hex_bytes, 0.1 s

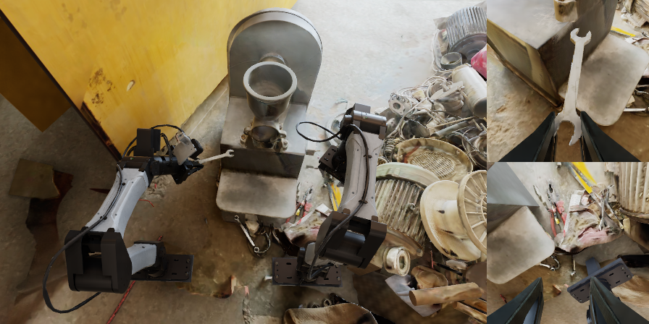R 251 740 368, -3 100 0, 76 2 -65, 44. L -145 790 444, 65 64 40, 52 0 -85, 24. Camera 1070, 0 87 49, 100 0 0

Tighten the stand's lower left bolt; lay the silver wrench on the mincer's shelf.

8008008008008008008C67D884588081D7DD7FAFFF
